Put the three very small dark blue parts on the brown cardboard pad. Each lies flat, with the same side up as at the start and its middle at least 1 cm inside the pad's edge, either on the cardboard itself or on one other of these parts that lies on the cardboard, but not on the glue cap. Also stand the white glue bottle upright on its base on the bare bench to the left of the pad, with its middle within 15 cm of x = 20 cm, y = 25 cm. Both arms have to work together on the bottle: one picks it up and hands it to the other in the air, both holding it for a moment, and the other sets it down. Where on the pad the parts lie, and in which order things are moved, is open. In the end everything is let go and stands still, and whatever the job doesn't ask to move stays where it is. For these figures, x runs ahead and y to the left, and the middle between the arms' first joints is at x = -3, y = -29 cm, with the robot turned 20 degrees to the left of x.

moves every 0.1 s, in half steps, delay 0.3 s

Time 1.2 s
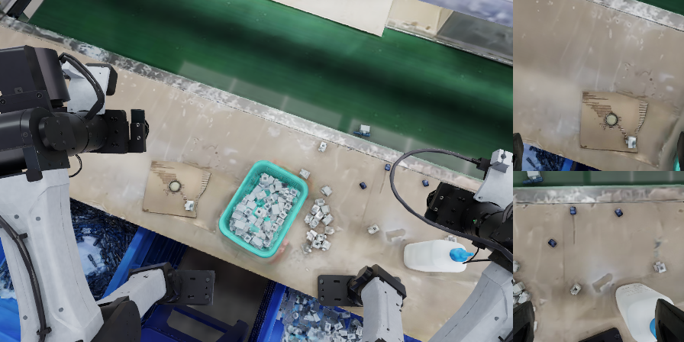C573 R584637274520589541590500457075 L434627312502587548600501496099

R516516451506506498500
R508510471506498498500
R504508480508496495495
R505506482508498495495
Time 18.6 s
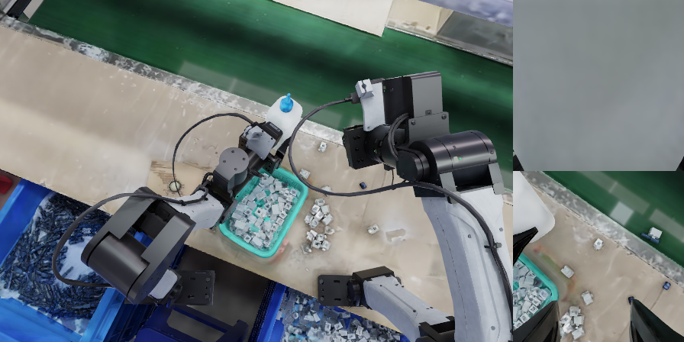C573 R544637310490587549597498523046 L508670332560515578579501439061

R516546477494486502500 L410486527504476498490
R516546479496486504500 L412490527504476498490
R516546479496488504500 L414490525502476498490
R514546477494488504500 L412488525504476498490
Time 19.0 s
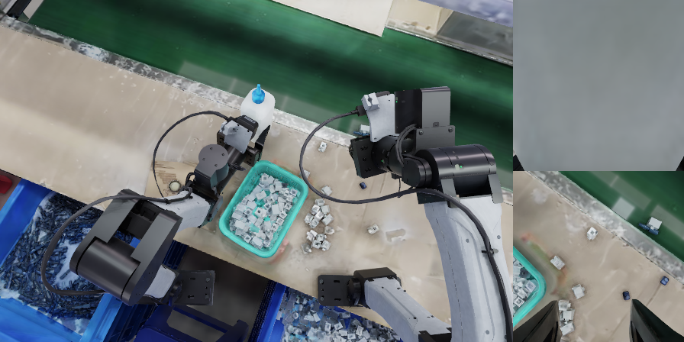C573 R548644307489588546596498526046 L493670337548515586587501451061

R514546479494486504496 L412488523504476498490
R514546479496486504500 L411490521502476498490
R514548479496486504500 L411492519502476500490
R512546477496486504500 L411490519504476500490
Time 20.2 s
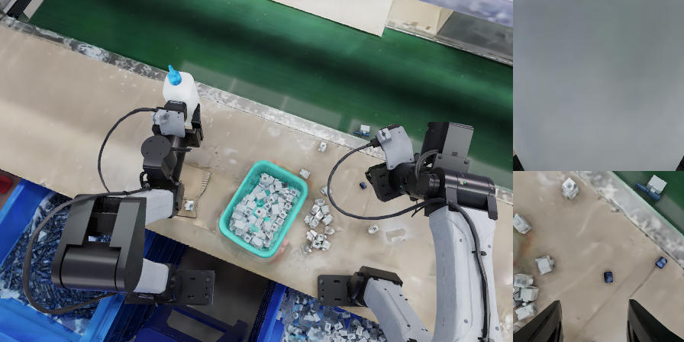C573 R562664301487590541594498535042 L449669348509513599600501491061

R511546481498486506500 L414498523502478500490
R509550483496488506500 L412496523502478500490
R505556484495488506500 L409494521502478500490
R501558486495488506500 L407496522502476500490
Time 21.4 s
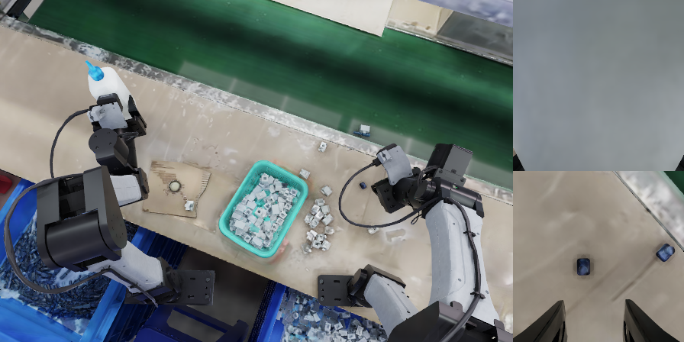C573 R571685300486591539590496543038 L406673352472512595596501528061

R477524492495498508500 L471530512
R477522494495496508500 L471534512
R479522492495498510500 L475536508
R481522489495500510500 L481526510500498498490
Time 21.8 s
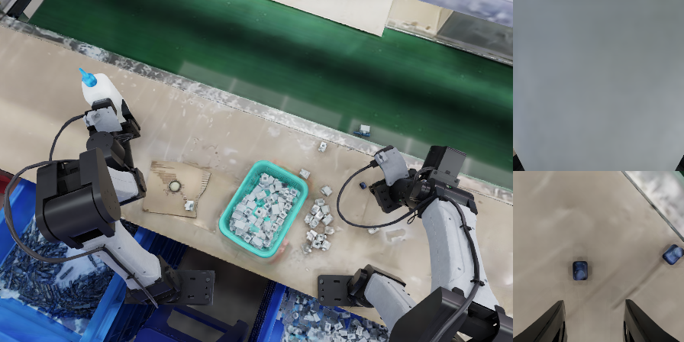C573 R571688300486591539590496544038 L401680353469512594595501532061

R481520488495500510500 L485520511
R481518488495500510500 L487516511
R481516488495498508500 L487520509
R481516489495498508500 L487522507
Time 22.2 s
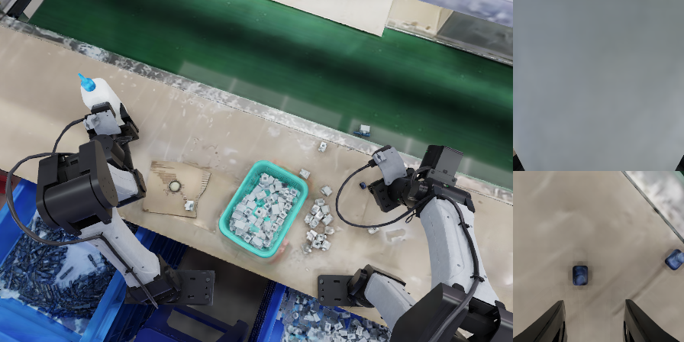C573 R570689301485591539590496544038 L399685354467513593594501533061

R481516489495498510500 L487522507
R483512491497500508500 L489516509
R488504495498500506500 L491510509
R494500498 L493506509
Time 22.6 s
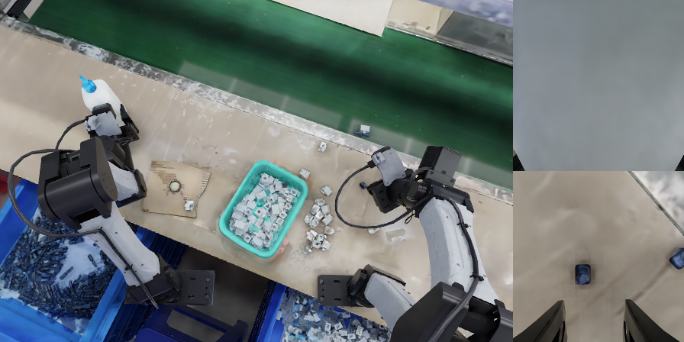C573 R569691300484591537589498545038 L397688354466513593594501534061

L495504506
L495506506
L496506504
L498504504
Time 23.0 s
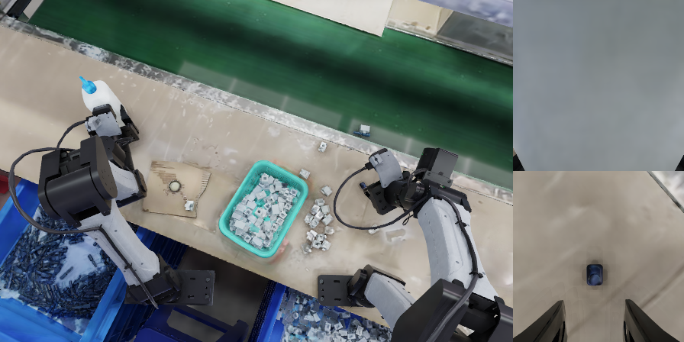C573 R568691299481591536590501545038 L397688354466513593594501534061

hold
hold
hold
hold
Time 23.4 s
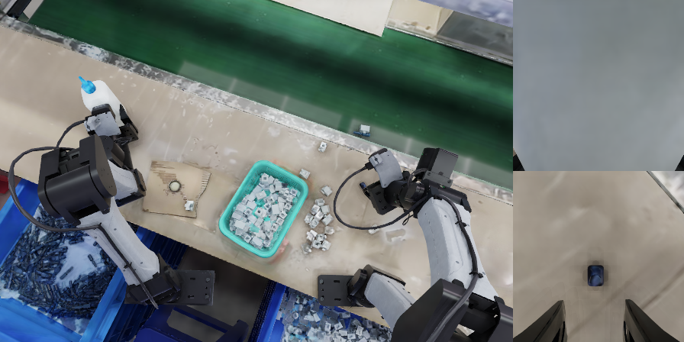C573 R568691299481591536589501545038 L396689355467513593594500533061

hold
R498510504 L500500498500500500538
R497522508 L500500498500500502538
R493532511 L500504498498500500528
R490536505 L502516494494500498500
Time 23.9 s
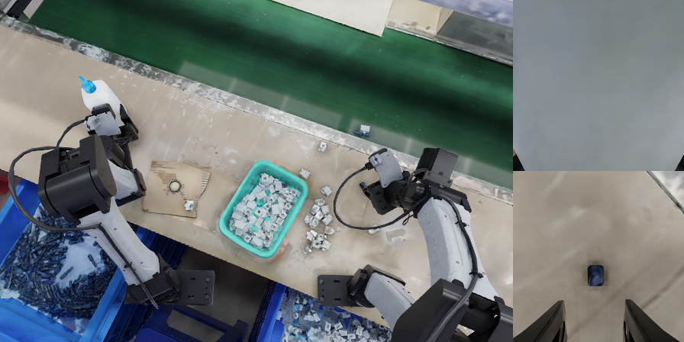C573 R568691299481591537589501545038 L397689355467512594594500533069

R492530503 L502516494494500498500
R496526502 L502516494494500498500
R498522500 L502514496
R498522500 L502510496
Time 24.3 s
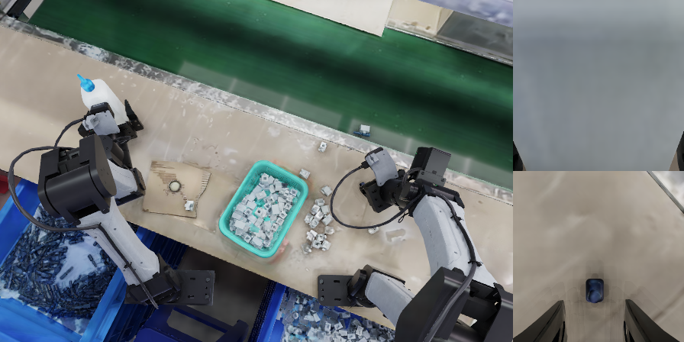C573 R567695302481591537589500545038 L396687356467510594594500533097

R498522502 L502508496
R498524502 L502506496
R500522498 L502506496
R502516496 L502504496
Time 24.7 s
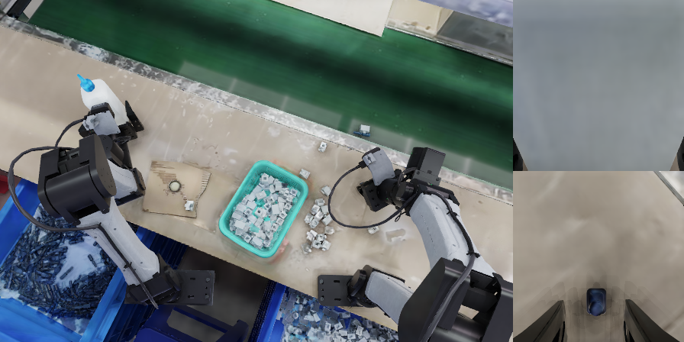C573 R566698303480591538589501545038 L396688356467511594594500533097

R504512496 L502504498
R504510498
R504508498
R504508496
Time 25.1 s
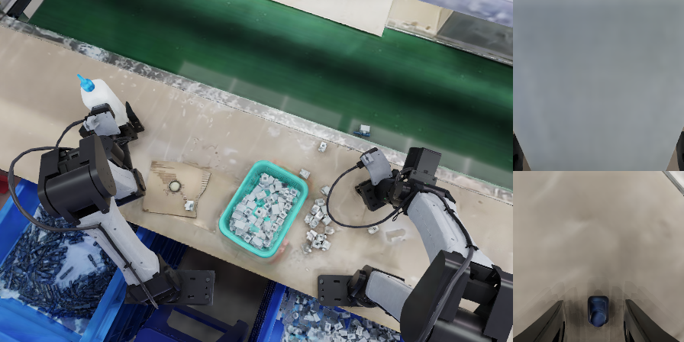C573 R566699303480591537589501545038 L396689355467512594594500533097

R502506496
R502506498
hold
hold
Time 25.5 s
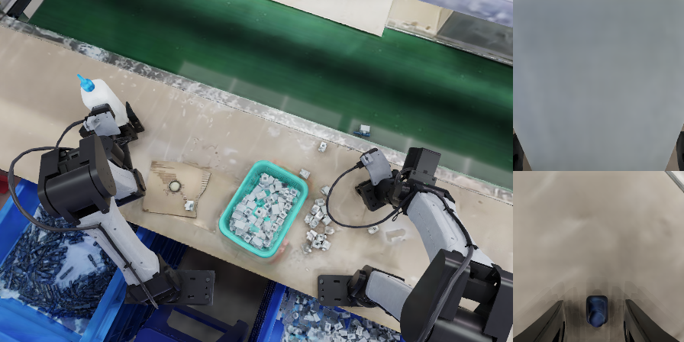C573 R566700303481591537589501545038 L396689355467512594594500533097

hold
hold
R500500500500502500463
R500500500500502500463
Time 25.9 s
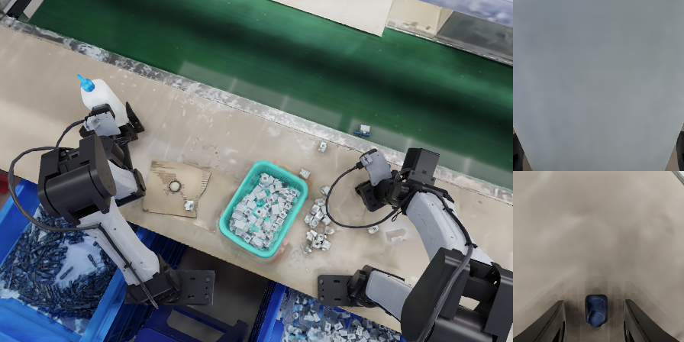C573 R566700303481591536590500545038 L396689355467512594594500533097

R500498500500500500487
R500498500500500500489
R500498500500500500489
R500498500500500500489
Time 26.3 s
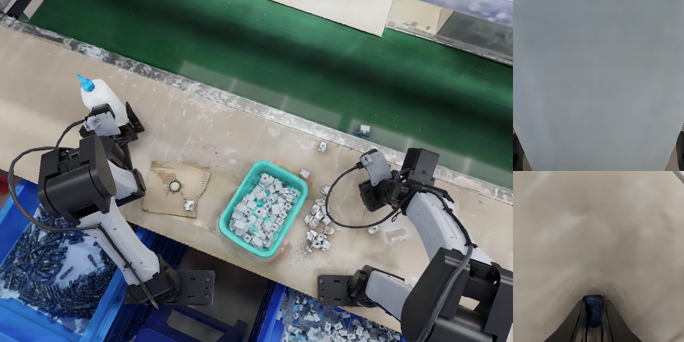C573 R566700303482591536590501544013 L396689355467512594594500533097

R500480500 L505496486496500500500
R498460500 L510490473494500498500
R491432507 L515474457492500499500
R490408523512498497490 L514440451498500500500
R473406532514498495490 L514424447500498502500
R454418528512498497490 L511428443500498500500
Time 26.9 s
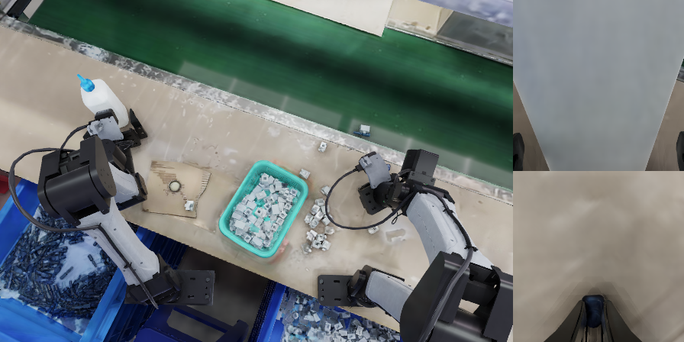C573 R564698299480593531590505544013 L399694350468522592594500533097

R438438521508498497490 L501434442496494500500
R433448519508500499490 L487432441496490500500
R429456518506502500490 L472428446498486500500
R429456518506504500490 L462428449498482500500
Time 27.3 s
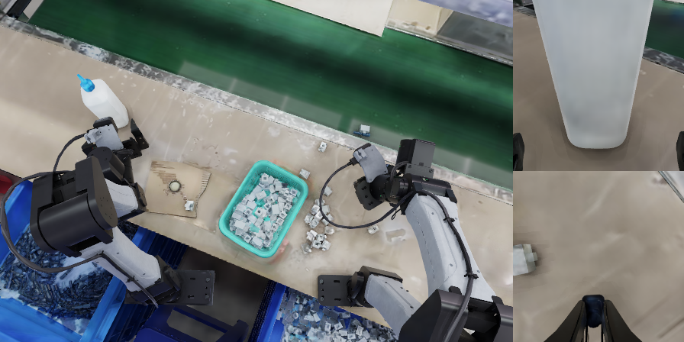C573 R556688301479592533587502549013 L402688339467530590594500534097

R429456518506504500490 L454432452498478500500
R429456518508506499490 L452430452498476502500
R427458520508506499490 L446430452498474502500
R425460520506506500490 L440422457500474502500
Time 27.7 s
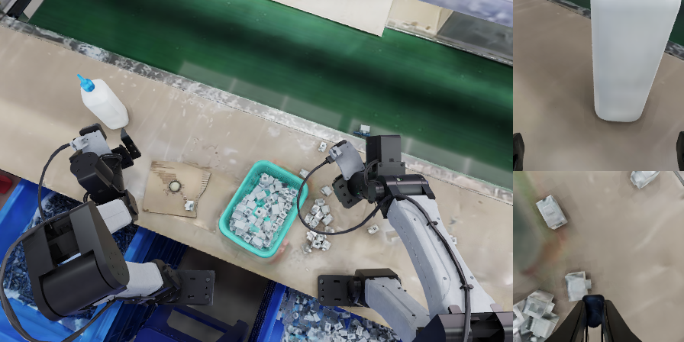C573 R544685301478592531584502554012 L399682330463538585592500540097

R426462522506506502490 L437412461502472504500
R425466520504506500490 L437408461504472504500
R423468520504504500490 L439408461502472504500
R421468520504504502490 L438412459502472502500
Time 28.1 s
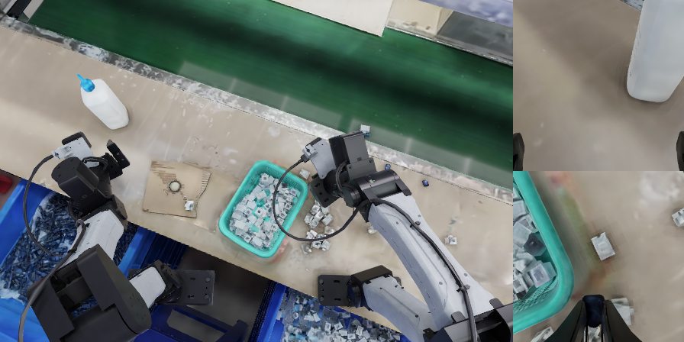C573 R529681302477592532582501557012 L393679320456548576587500550097

R421470518504504502490 L438410457502472504500
R419472519506504502490 L438412455502472504500
R417472521506502502490 L440412455502472502500
R417472521506502502490 L442414457502472502500
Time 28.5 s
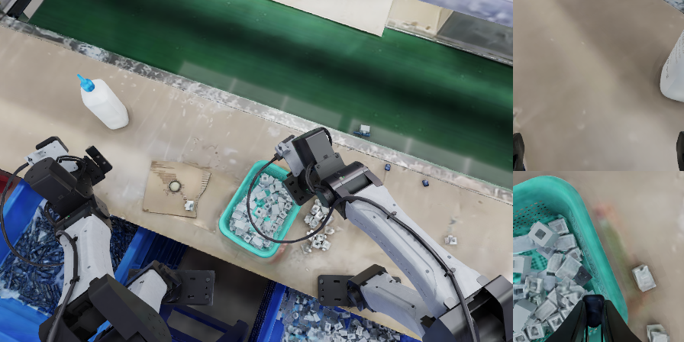C573 R514679302476592530580501560012 L385672311449556565579501562097

R416472523506502502490 L449418464504476504500
R415472521506502502490 L456424472506480505500
R415476519504502502490 L468436482509486507500
R417478517504500502490 L479446492509490509500
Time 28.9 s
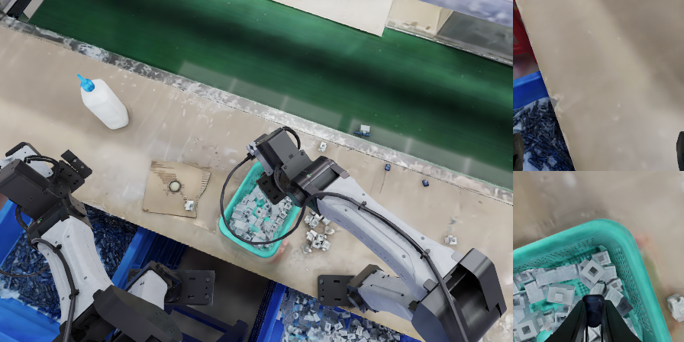C573 R501677302475592530578501562012 L378667304445562556572501570097

R415480517 L488454497509492509500
R415480517504500500490 L488456497509494509500
R413482517504498502490 L488456497509494507500
R413484517 L488456499509494507500
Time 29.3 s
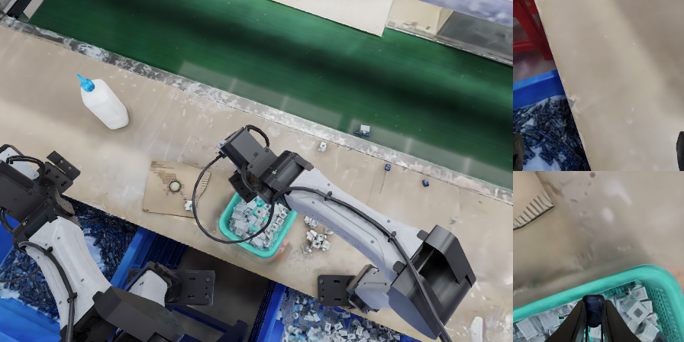C573 R485676303474592529576501565012 L375664301443563553568501573097

R415494517504498502490 L490460499509494507500
R415502515504498500490 L494474498506494505500
R423520514504498500490 L496490498
R431536516 L496496500
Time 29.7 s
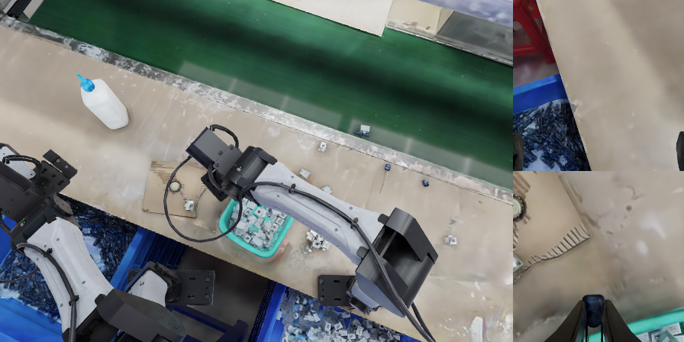C573 R470676304473592529574501568012 L374660301440560554567501574097

R445552516506500502490
R457554518506500502490
R475538514
R489538511
